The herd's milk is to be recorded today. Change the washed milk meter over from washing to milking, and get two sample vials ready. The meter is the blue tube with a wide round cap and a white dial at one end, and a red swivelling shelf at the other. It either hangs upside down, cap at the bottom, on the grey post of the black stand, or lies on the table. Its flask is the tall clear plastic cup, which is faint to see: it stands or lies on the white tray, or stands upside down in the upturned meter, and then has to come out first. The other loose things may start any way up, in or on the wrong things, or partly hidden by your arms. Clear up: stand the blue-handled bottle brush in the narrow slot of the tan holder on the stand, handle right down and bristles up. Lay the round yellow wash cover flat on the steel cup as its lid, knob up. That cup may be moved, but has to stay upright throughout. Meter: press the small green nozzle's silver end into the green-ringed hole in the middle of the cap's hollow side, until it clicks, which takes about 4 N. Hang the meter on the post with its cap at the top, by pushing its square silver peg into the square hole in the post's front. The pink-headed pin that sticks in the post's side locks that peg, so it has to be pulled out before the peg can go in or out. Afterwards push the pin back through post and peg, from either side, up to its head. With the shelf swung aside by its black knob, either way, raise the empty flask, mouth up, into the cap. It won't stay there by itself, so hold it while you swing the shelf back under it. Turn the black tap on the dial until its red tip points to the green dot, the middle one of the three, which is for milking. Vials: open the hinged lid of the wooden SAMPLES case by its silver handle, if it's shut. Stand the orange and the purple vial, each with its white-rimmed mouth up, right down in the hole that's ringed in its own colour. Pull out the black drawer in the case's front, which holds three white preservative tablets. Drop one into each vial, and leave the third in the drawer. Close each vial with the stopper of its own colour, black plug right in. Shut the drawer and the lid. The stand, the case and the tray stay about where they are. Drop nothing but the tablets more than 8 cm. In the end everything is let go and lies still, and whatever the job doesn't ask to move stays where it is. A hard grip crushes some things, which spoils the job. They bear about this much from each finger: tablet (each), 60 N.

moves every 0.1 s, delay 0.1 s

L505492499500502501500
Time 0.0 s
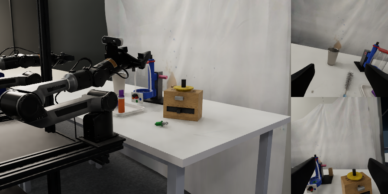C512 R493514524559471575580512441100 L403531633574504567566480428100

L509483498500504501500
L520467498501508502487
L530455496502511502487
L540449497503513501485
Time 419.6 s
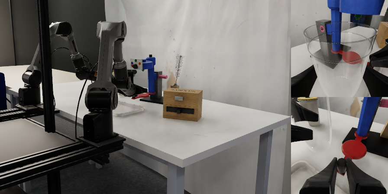C512 R486572614518540590598500480017 L474563639597526495494501400085

R499503501499500500484
R499503501
R499503501
R499503501
R499503501
R500503501
R500503501
R500502500
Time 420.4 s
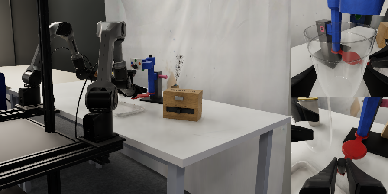C512 R486572615518540590598500480017 L474563639597526495494501400085

R500502500
R501502500
R501502500
R501502500
R500502500
R500502500
R501502499
R501502499
R505503496499502501490
R509503492499503501490
R518503487499505501490
R528504481499507502490
R536504479499508502490
R541503479499509501490
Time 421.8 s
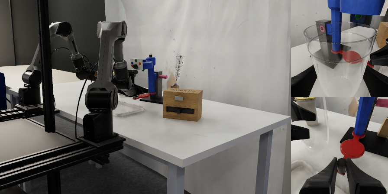C512 R489572612520540589598500478017 L474563639597526495494501400085

R545503482499510502490 L501501499
R547503485499511502490 L502503499
R548502490500511502490 L504505498
R545502493500510502490 L506507498
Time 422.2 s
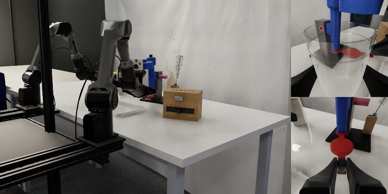C512 R501572607528540587595500470017 L474564639596526494494500400085

R542502498500509502490 L508506497
R539502502500508502490 L509505497
R537502506500507502490 L510503497
R535501508500507502490 L511502496
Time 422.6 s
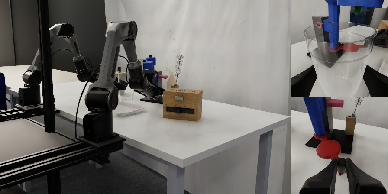C512 R515572607537540584591500459017 L476567638596526494494499400085

R522502506499504502490 L508501498
R518503507499504501490 L504500500
R518503508500504501490 L502500502
R518502509500504501490 L501499502
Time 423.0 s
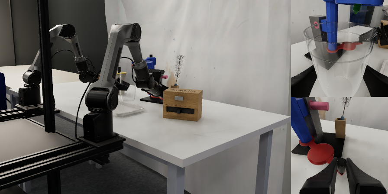C512 R524572610542540582589501454017 L478567636596526494494499400085

R512503506500503501490 L501499502
R509503505
R509503505499502501490
R508503506
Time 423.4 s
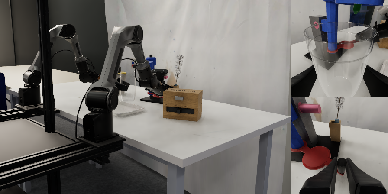C512 R529571612544540580587501451017 L478567636596526494494499400085

R507503505499502501490
R507503505499502501490
R507503504500502500490
R507503504499502500490
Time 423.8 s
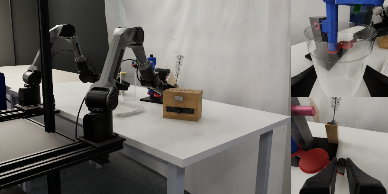C512 R532571614546540579586502449017 L479567637597525494494500400085

R504503503
R502503501
R500503500
R500504499
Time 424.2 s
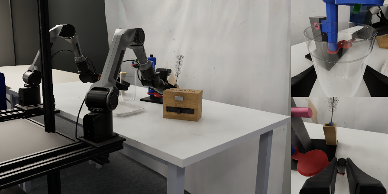C512 R533571615547540579585502448017 L479567637597525494494500400085

R500503499
R500503499
R499503499
R499503499
R499503499
R500503499
R500503499
R500503499
R499503499
R499503499
R500503499 L503500498
R500503499 L507500496
R499503499 L513499493
R499503500 L518500489
R499503499 L521501487
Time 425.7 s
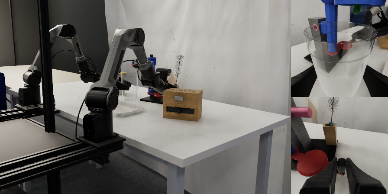C512 R533571615547540579585502448017 L481566636597525495494501400085

R500503499 L522502487
R500503499 L522502487
R500503499 L522502487
R500503499 L522502487
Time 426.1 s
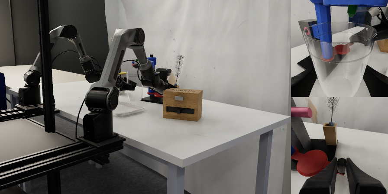C512 R533571615547540579585502448017 L488566632597525494494502400085

R499503499 L521502488
R499503500 L514502492
R499503499 L511500493
R500503499 L510499494500499500490
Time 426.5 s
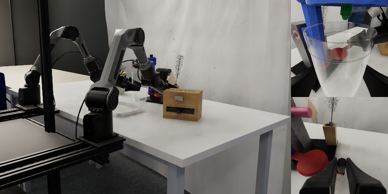C512 R533571615547540579585502448017 L494566629597526495494502400085

R500503499 L508499494
R500503499 L508497495
R499503499 L508495495501500500490
R499503499 L507492496502500499490
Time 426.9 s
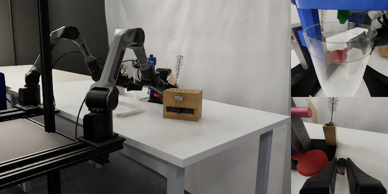C512 R533571615547540579585502448017 L497565627597525495495502400085

R499503499 L506489496
R500503499 L504490497
R500503499 L503491497
R500503499 L502492498
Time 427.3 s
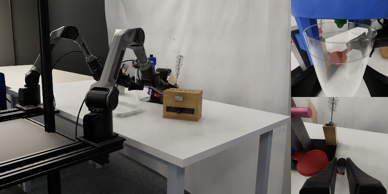C512 R533571615547540579585502448017 L498564627596526496495504400085

R500503499 L502493498
R499503499 L502494498
R499503500 L502493498
R499503499 L501493498
R500503499 L501494498
R500503499 L501494498
R500503499 L501494498
R499503499 L501494498
R499503499 L501494498
R499503499 L501495498
R500502499 L501496498
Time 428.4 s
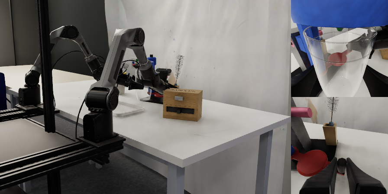C512 R533571615547540579585502448017 L499563627597525496495504400085

R500503499 L501498499
R499503499
R499502499
R499502499
R500503499 L500498500
R500503499 L500497500
R499502499 L500494500
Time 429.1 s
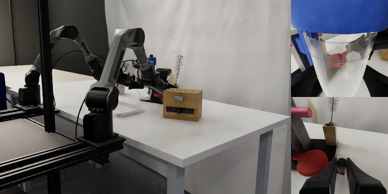C512 R533571615547540579585502448017 L499562626597525496495505400085

R499502500 L500493499
R499503500 L500492499
R500503499 L500492499
R500502499 L500492499
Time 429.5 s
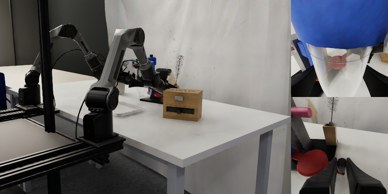C512 R533571615547540579585502448017 L499560626597524496495505400085

R500502499 L500491498
R499502499 L500489498
R499502499 L500487499
R499503499 L500488499
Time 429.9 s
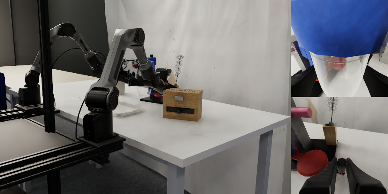C512 R533571615547540579585502448017 L499557626597525497495504400085

R500503499 L500495500
R500502499
R499502499
R499503499
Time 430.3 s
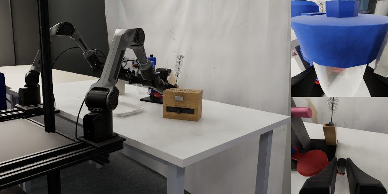C512 R533571615547540579585502448017 L499556626597525497495504400085

R499503499
R499502499
R500502499
R500503499
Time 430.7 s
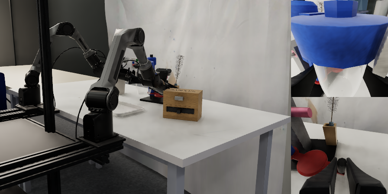C512 R533571615547540579585502448017 L499556626597525496495504400085

R500503499
R499502500
R499502499
R499503499
R496504497 L500498500
R492505494500501500490 L500498500
R485507488500503501490 L500498499
R478508483500504501490 L500497499
